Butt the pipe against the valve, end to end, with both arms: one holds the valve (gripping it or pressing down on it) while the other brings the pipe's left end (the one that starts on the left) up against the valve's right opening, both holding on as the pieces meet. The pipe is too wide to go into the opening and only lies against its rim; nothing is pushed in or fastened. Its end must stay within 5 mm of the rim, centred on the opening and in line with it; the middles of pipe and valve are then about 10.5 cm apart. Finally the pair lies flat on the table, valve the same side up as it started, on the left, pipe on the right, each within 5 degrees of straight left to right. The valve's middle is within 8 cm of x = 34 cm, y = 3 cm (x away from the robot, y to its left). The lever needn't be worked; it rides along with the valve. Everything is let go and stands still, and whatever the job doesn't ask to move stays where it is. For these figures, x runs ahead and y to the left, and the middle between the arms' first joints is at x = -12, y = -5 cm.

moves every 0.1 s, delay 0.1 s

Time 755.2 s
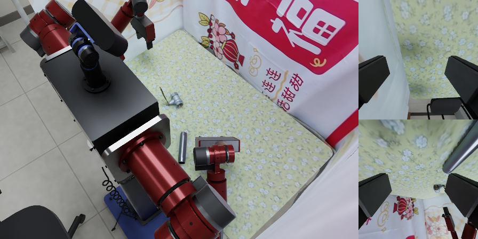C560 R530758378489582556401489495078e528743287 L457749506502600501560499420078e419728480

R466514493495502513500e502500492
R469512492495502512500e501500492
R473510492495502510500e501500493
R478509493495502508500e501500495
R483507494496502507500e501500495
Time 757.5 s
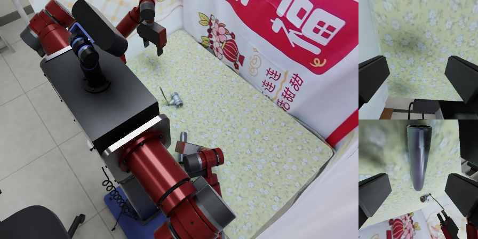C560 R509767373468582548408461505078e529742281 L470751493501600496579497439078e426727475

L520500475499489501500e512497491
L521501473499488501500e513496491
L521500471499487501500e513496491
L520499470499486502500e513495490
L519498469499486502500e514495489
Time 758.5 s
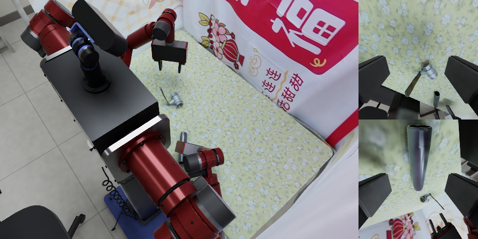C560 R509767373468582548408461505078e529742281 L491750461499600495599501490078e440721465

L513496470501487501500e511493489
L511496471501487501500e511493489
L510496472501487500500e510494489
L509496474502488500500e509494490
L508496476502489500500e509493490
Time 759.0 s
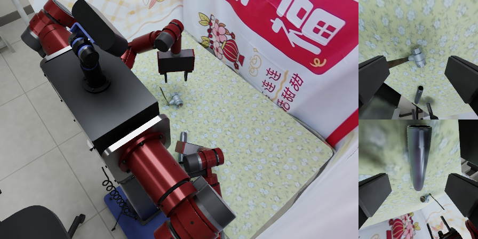C560 R509767373468582548408461505078e529742281 L497748446499600497599502517078e445718459

L507496478501490500500e508494491
L506496479501490500500e507494491
L505496482502491499500e506495492
L504497484502492499500e505496494
L503498487501493500500e504496495
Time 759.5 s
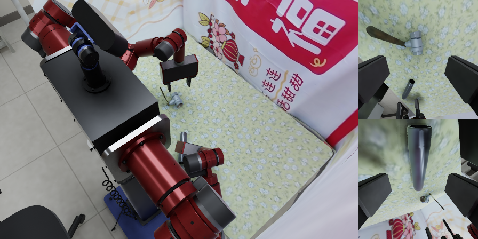C560 R509767373468582548408461505078e529742281 L500746435500600500594500535078e449715454

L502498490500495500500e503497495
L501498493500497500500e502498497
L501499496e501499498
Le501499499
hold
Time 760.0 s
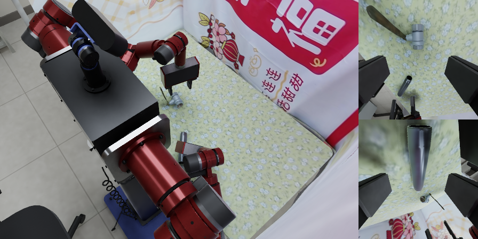C560 R509767373468582548408461505078e529742281 L501746432500600500592501540078e449715452

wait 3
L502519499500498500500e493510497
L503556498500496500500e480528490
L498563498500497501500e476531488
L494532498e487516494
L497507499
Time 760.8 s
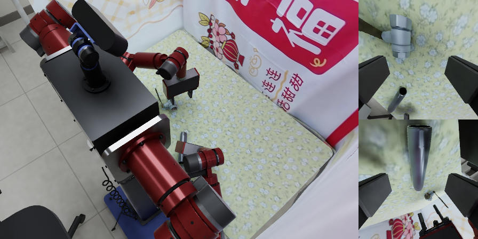C560 R509767373468582548408461505078e529742281 L502764432500600500590500544078e444722449

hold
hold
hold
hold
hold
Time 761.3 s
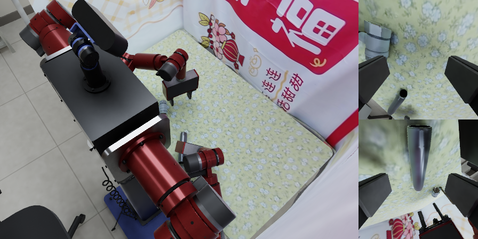C560 R509767373468582548408461505078e529742281 L501765432500600500590501544078e442724448

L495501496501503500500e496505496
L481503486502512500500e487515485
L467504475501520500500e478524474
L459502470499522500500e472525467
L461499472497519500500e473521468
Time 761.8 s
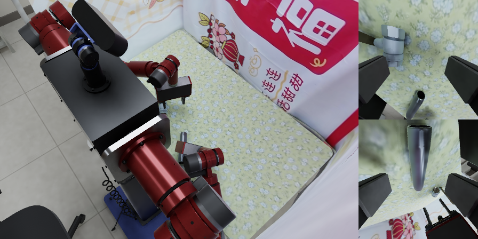C560 R509767373468582548408461505078e529742281 L491765425500600503597499523078e438729442

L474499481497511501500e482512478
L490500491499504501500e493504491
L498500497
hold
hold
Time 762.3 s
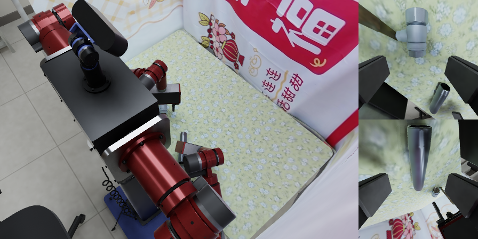C560 R509767373468582548408461505078e529742281 L482765419500600501600500509078e431734434

hold
R498503502499500498478 L500506501500500500490
R495507505499500495478 L499512503500499500490
R494508506500500494493 L498514504
R494508505500500494500 L499514503
R494507505499501494500e484503506 L499513503e491505495
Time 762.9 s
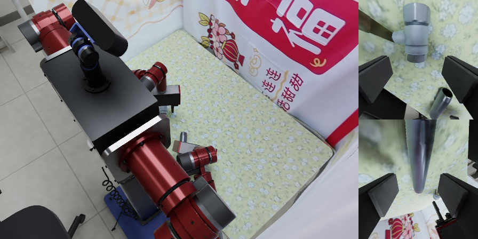C560 R507769375475584547405469506057e527743283 L482769420500600500600500510070e429736435

R495508505499500497490e484503504 L498513503500500500490e490505492
R494509506500499500490 L498513500499500500490
R497510506 L499514502
R498507503 L499509502
R498506502 L499506501
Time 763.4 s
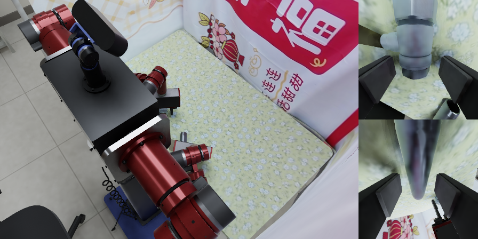C560 R505774378478586547404472506047e522744284 L482777421500600500600500509061e425738434

R498508502 L500508500e495502490
R499505501500500500460e492501498 L499505500500500500460e496501490
R500502499500500500460e493501498 L499501498499500501460
R499500500500500500468 L500500500500500500460
R499500500500500500468 L500500500500500500461
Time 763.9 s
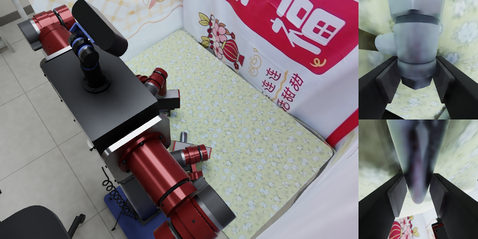C560 R505776378479586547404473506032e521744285 L482778421500600500600500509040e424738432

R500500500500500500468 L500500500500500500461
L500500500500500500461
R511481504 L500480500
R521462509 L500460500
R514473509 L503474498
R504491505 L503494498
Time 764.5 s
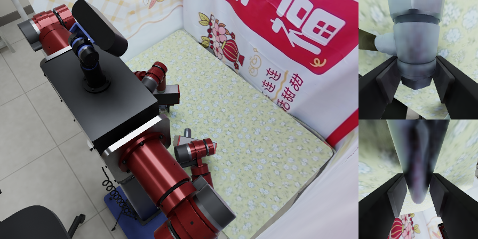C560 R510767380479586547404473506032e524743290 L482769421500600500600500509040e427736431

hold
hold
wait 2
L503500501e502499502
L513502502501498499490e508496507
L524505503502495499490e515491512
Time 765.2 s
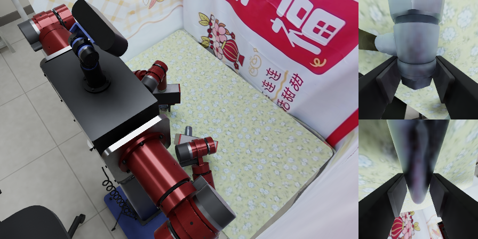C560 R510767381479586547404473506032e524743291 L485769421500600500599499511040e430734433

L531507506503493499490e521487517
L537508509503491499490e525482521
L539509513502488500490e528477523
L538507516501485500490e528473523
L536505520500483500490e527471522
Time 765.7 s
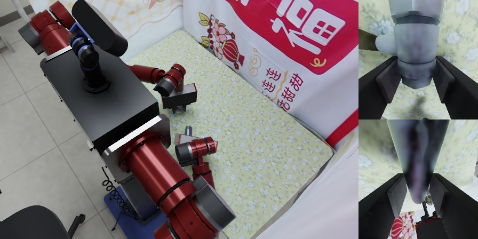C560 R510767381479586547404473506032e524743291 L504775425500600503595499531040e442724442

L533503522500481500490e525470520
L529501522500481500490e522470517
L524498521499484500490e517473513
L517497517499487500490e512479509
L510497510500492500490e507488506
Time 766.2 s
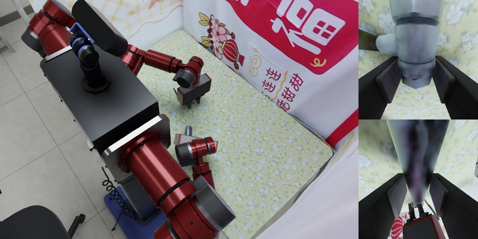C560 R510767381479586547404473506032e524743291 L518776435499600500580500560040e452712450

L504498504e503495502
hold
hold
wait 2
R502502502500499500490e501500502
R506505510499495498490e506497510
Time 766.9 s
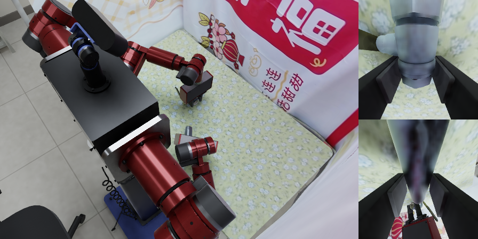C560 R510767381479586547404473506032e525742292 L519775436499600501578500562040e453709451

R513508519499490497490e512494521
R518508526499486497490e517491527
R520506529499485497490e519487532
R521501531500485498490e519484534
R519497530501485500490e518483532
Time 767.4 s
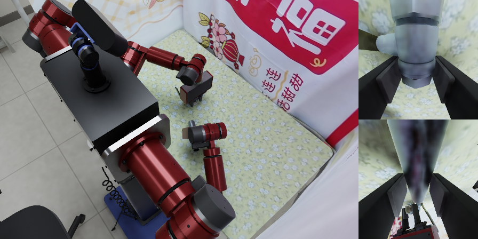C560 R519771394471588538405477481032e532737305 L519775436499600500578500562040e453709451

R515494528502487501490e515483528
R511493522502491501490e511486521
R507494513502495500490e506491512
R502498505e502497504
R500500501
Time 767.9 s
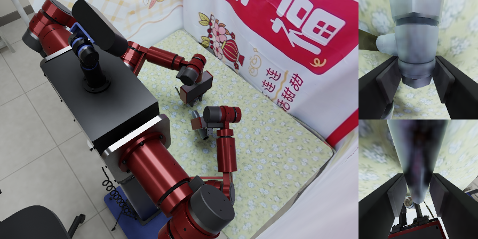C560 R523769403464586536409476466032e538731316 L519775436499600500578500562040e453709451

hold
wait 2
R501501501e501499501
R502502505500497500490e502496506
R504504509500494499490e504491513
R506505514499492499490e505487518
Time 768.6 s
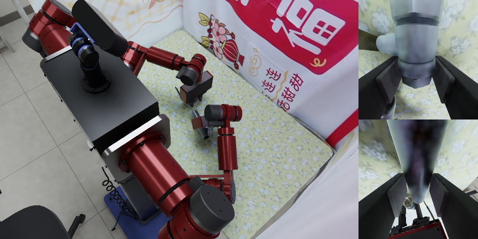C560 R524770405463586534410477462032e539728319 L519775436499600500578500562040e453709451

R507506516499491499490e505482522
R508504518500491499490e505480523
R510504517500491499490e505478524
R511502516501491499490e504477523
R511500514501492499490e502477522
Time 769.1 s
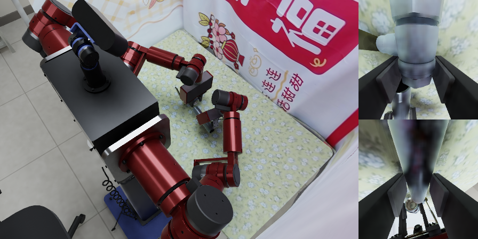C560 R529773414459587527418478447032e541719330 L519775436499600500578500562040e453709451

R510499512501493499490e501478520
R508499510501495500490e501481516
R507499507500497500490e500485512
R504499504500498499490e500491507
R501498502e500498502
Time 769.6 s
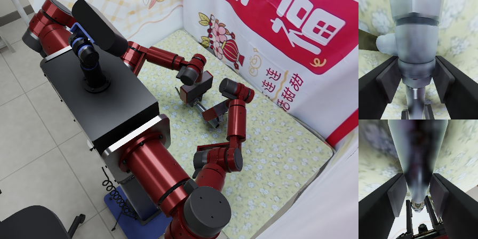C560 R533773418457587524423479440032e541710337 L519775436499600500578500562040e453709451

hold
hold
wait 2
R500501500 L500501500
R499502501 L500502500
R499502501 L500502500
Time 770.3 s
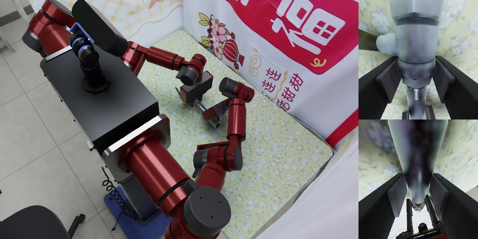C560 R533773419457587524423479439032e541710338 L519776436500600501578500562040e453709451

R499502501 L500502500e497506492
R499502501 L500503500e497507491
R499502501 L499503496
R499502501 L499502499
R499502502 L500503500
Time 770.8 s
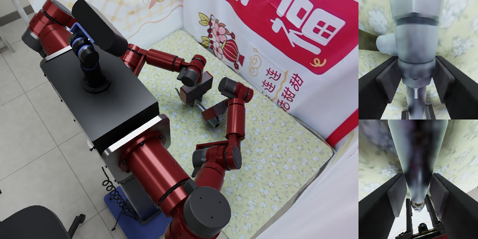C560 R532774419457587524423479439032e540709338 L519777436499600501578500562040e453710449

L500502500
R499501501
L500501500
R499501501 L500502500
R499501502 L500502500
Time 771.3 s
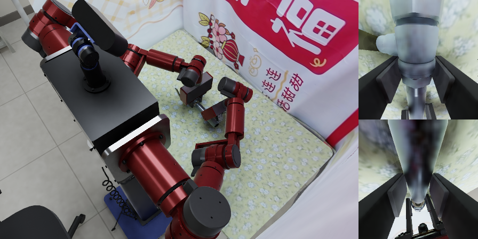C560 R532775420457587524423479439032e540709339 L519777436499600500578500562040e453711448

R499501502 L500502500e498504496
R499501502 Le498504495
R499501502 L499501498
R498500502
hold
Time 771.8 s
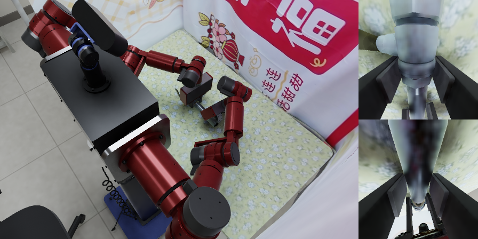C560 R531775421457587524423479439032e539708340 L518778436499600500578500562040e452711447

hold
R499500501
R499500502
R498500502
R500500500
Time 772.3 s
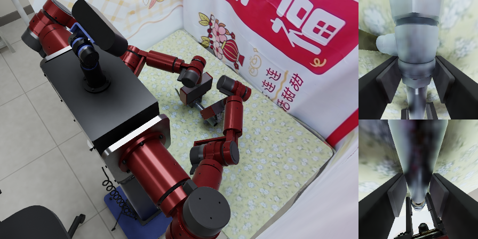C560 R531775421458587524423479440032e538707341 L518778436499600501578500562040e452711447

R500500500
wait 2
L500500500
R499501500 L500501500
R499501500500500500517 L500501500500500500521
R500501500500500500517 L500500500500500500521
R500500501500500500511 L500500500500500500514
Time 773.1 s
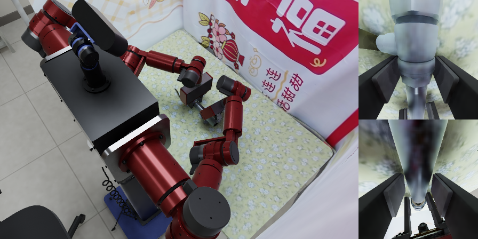C560 R531776421458587524423479439049e538707341 L518778436499600501578500562061e452711447

hold
hold
hold
R504483500 L500482500
R509465500 L500464500
R514457494 L501453500
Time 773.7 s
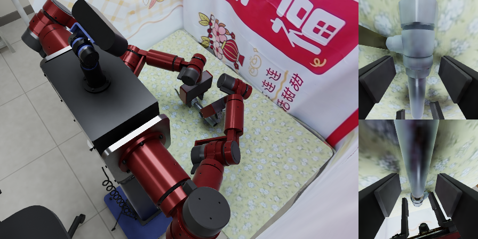C560 R532768421457587523423479439049e542706340 L518771436499600501578501562060e453709448

R515453487 L501447501
R518455482 L501445503
R519456480 L498446505
R512476489 L500470503
R504495499 L502493500
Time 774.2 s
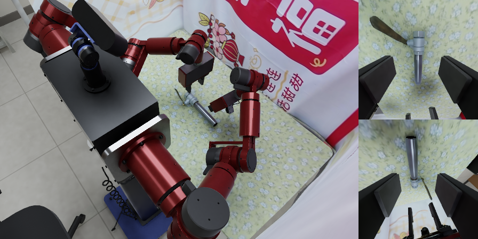C560 R540747413458587524423479439049e551705335 L517746438499600501578500562060e457703449

hold
hold
hold
hold
hold
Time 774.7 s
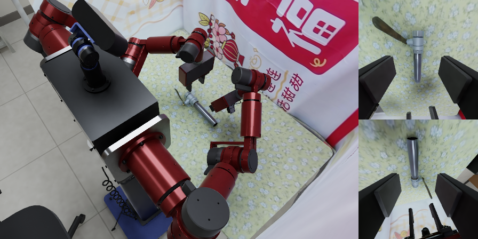C560 R540747413458587524423479439049e552705334 L517746438499600501578500562060e457702449

hold
hold
hold
hold
hold
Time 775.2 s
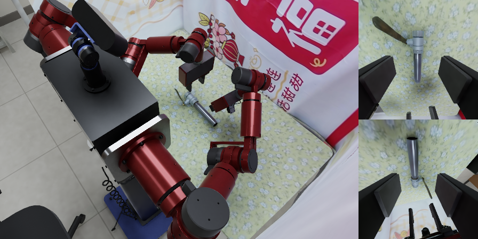C560 R540747413458587524423479439049e552705334 L517746438499600501578500562060e457702449

hold
hold
hold
hold
hold
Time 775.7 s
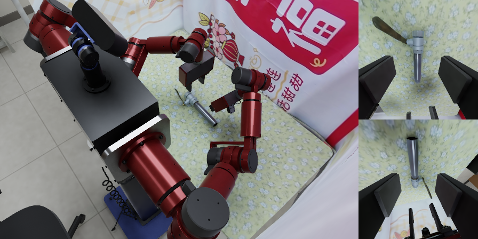C560 R540747413458587524423479439049e552705334 L517746438499600501578500562060e457702449

done
